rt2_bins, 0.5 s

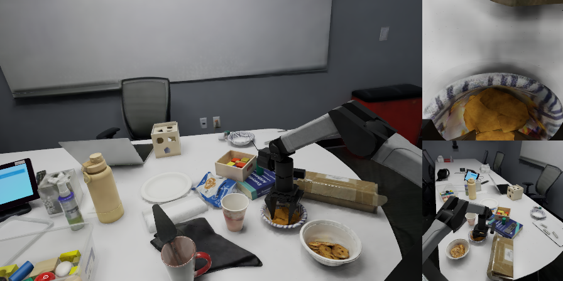R 460 84 22, -9 5 -99, -91 -40 6, 52. Camera 17 596 620, 77 -48 -41, -56 -82 -10

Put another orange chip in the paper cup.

0 124 132 155 126 129 128 78
